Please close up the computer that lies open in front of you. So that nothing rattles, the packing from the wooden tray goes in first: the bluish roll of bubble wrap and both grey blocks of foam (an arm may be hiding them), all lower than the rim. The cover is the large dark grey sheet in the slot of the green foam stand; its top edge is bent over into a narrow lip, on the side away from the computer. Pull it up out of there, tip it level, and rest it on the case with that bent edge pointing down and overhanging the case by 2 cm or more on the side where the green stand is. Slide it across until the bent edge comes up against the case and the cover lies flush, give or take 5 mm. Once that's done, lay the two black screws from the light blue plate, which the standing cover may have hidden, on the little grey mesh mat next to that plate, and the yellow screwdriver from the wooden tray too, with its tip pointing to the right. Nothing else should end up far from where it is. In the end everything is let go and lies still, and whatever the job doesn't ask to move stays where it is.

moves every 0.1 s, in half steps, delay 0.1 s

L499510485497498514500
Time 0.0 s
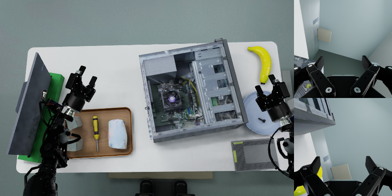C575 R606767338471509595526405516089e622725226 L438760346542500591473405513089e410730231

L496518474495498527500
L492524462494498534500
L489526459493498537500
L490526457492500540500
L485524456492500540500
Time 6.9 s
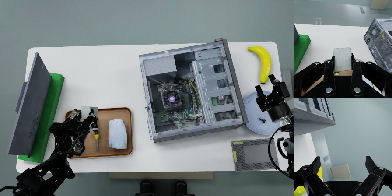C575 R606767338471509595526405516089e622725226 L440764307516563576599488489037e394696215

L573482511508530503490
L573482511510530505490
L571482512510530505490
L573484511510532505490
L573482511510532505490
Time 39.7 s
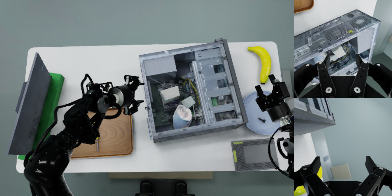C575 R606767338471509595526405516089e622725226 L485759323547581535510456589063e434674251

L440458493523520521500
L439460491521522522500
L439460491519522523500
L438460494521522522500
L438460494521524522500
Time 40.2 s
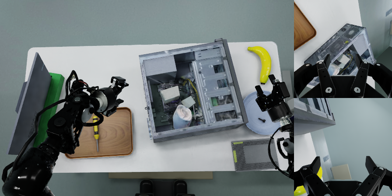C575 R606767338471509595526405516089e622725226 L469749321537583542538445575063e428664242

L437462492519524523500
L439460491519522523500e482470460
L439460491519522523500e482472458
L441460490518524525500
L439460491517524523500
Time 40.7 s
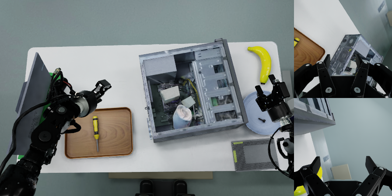C575 R606767338471509595526405516089e622725226 L453740318528583548564446554063e422659232

L439460491517524523500
L439462491517522523500
L441462492515522522500
L439462491515522522500
L437460492517522523500
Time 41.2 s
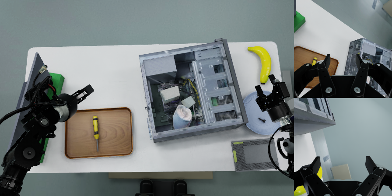C575 R606767338471509595526405516089e622725226 L438731316521581555585457531063e415658222

L439462491516522524500
L439464491515522522500
L435464493515522522500e456532459
L434468491514520520500e455540460
L434470491515520518500
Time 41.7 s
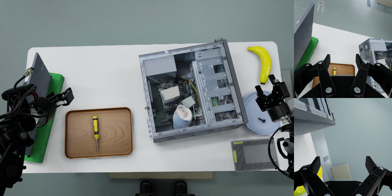C575 R606767338471509595526405516089e622725226 L422722314515577561597476506063e406662212

L432474490515518516500
L431476492515518516500
L459486494508510510500
L464492495506506504500
L459492494507510508500
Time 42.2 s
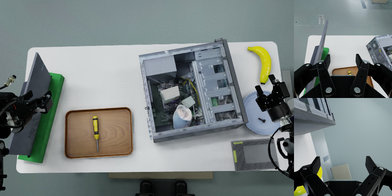C575 R606767338471509595526405516089e622725226 L409718312515573567599488490063e399670205

L452494493507508508500e482534486
L473498495e488526490
L476510494501500497500
L474512495502502499500
L473506495
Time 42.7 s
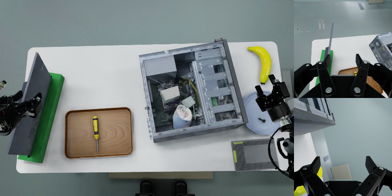C575 R606767338471509595526405516089e622725226 L402717311516570569599492485063e397675203

L479506495503500501500
L482504498
L484504498502502499500
L481506496
L480506497502500499500
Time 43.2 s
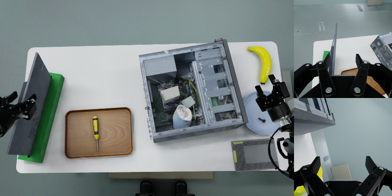C575 R606767338471509595526405516089e622725226 L398718310517569571598492483063e396677202

L487504499
L493504498
L497502499
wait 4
L494520500499500503495
L489540500498500501495
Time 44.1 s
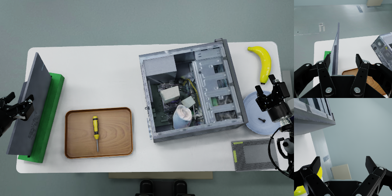C575 R606767338471509595526405516089e622725226 L396719310517568571598493483062e396677202

L487552501498500501491
L487550501500500500494
L489544500498500501490
L493536498497500499492
L494528502500500500488
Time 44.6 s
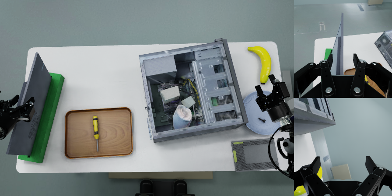C575 R606767338471509595526405516089e622725226 L393730310517568571598493483049e396677204

L494528500500500500492
L496518500498500501460
L499508498498500501460
L503500501500500500472
L501500502500500500488
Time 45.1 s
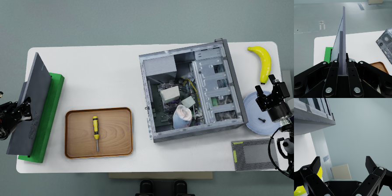C575 R606767338471509595526405516089e622725226 L392733310517568571598493483013e396677205

L500498500500500500488
L500500500500500500488
L503480501
L504460500
L508444503
L511434506
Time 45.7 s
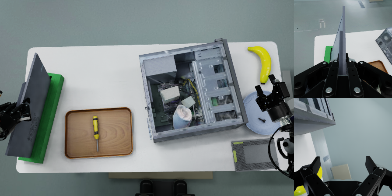C575 R606767338471509595526405516089e622725226 L393729309516570569598493484013e396677204

L511434506
L511434506
L507454508
L505476509
L502488506
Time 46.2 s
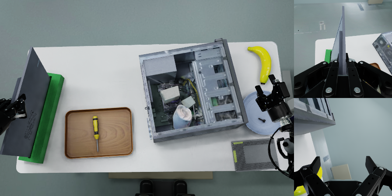C575 R606767338471509595526405516089e622725226 L394720309517569570598493484013e396676203

L504490505
L504490505
L504490505
L501490504
L501494504
L501496502
hold
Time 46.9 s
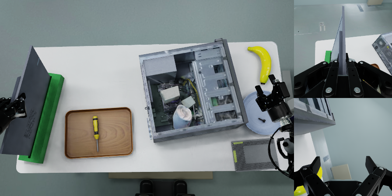C575 R606767338471509595526405516089e622725226 L394719310517569571598493483013e396676203

hold
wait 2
L516492502500498489490
L532482505501496480490
L541474508502498476490
L541474508499498475490
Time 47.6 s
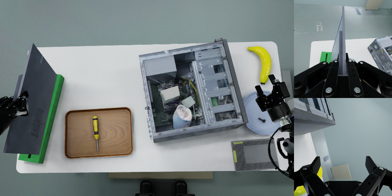C575 R606767338471509595526405516089e622725226 L399715311524566572597482485013e396676203

L541474508499496475490
L541476508501496474490
L543476507501496474490
L545476506500496472490
L543478507498498473490
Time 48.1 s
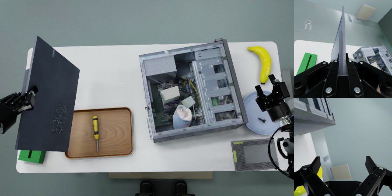C575 R606767338471509595526405516089e622725226 L409709313535558573591459489013e397675204

L546474508501498474490
L543476507501496474490
L545474506500496472490
L546474508500498472490
L546476508501498474490
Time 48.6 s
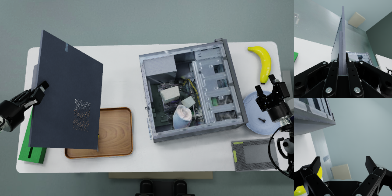C575 R606767338471509595526405516089e622725226 L420702315546549574578438492013e397675204

L546480508501496474490
L548480507500496472490
L550480509500498472490
L550486509498498473490
L555498509496496474490
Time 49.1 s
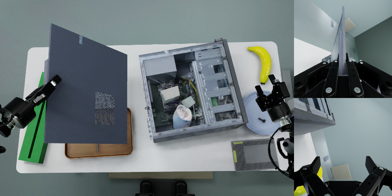C575 R606767338471509595526405516089e622725226 L432698318553537576562422495013e398674205

L561504509496496474490
L565516507495498476490
L567524507496498478490
L565532507495498482490
L565536507494498485490
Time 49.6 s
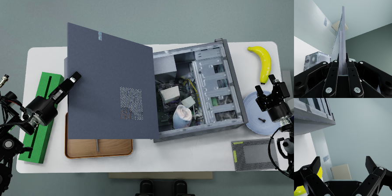C575 R606767338471509595526405516089e622725226 L447701320556528578546411499013e400671209

L565536507496498489490e511496534
L564536506498500490490e512498538
L562540506498498488490
L560544507496498491490
L566536505498500490490
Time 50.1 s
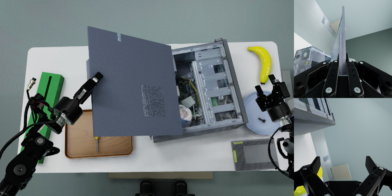C575 R606767338471509595526405516089e622725226 L461710323556525579538407502013e404670219

L566538505498498490490
L567536507498498490490
L569538506498498490490
L569536506500498489490
L568536504500500489490e526532557
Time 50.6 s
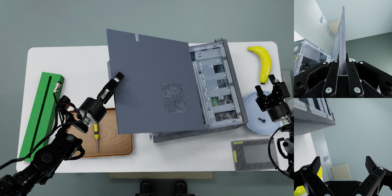C575 R606767338471509595526405516089e622725226 L477718325554520581529405504013e411670232

L543524501e510528531
L535520502500500494490
L533516507502496493490
L544514503502498493490
L528512500
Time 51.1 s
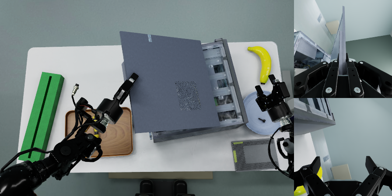C575 R606767338471509595526405516089e622725226 L487724327554517582525403505013e415676241

L522508500500500496490e498528511
L520504503502500495490e496534512
L519506504
L514510503500498496490
L518502502
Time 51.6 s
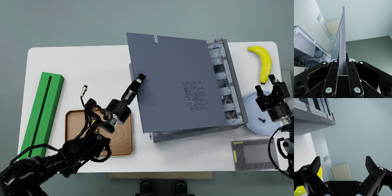C575 R606767338471509595526405516089e622725226 L491726327553516583522403505013e417681245

L517502500
L515502501501500497490e498524507
L514498503502500495490e496526506
L507500502
hold
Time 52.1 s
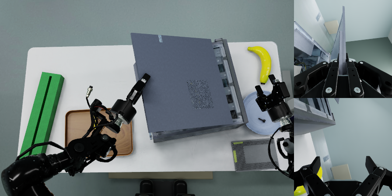C575 R606767338471509595526405516089e622725226 L494728328553516583520402505013e418685247

L502494499
L502492499
L502492499
L502496499
hold
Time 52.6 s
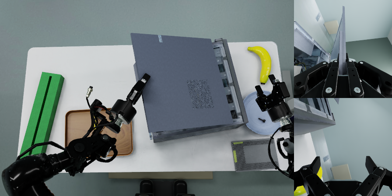C575 R606767338471509595526405516089e622725226 L494727328553514583520402504013e418685247

hold
hold
L497516499501500497490
L495534498500502496490
L493552498500502496490
L490558497500500494490e490560502
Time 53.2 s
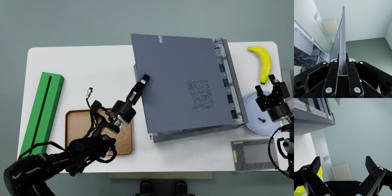C575 R606767338471509595526405516089e622725226 L494731327555511583517401502013e417690247

L488562496500500494490e486572497
L483570496497500493490
L477578496498498490490
L481576494499500487490
L480582493499500485490e495586481
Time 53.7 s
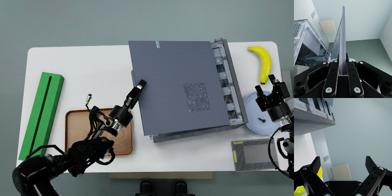C575 R606767338471509595526405516089e622725226 L489746327555504583508400500013e416707246

L482582492499500487490e492602467
L481592490497500486490
L481598490495500487490
L488590490496498489490
L492586490495498491490
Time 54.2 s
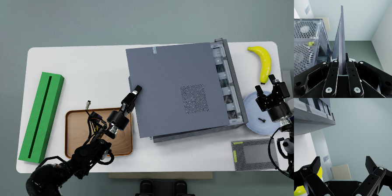C575 R606767338471509595526405516089e622725226 L486762327556494582495400496013e417728239

L495578491495498491490
L497570493495500493490e535572457
L499562492495500493490
L501556491493498494490
L502540493495498498524
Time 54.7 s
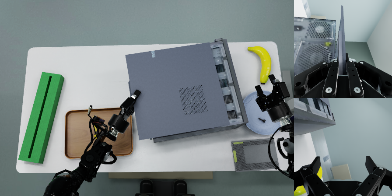C575 R606767338471509595526405516089e622725226 L484773326555489583487401495014e423743231

L504526494494500500524
L505516496496500501520
L505510496498502501505
L505512496
L505512496
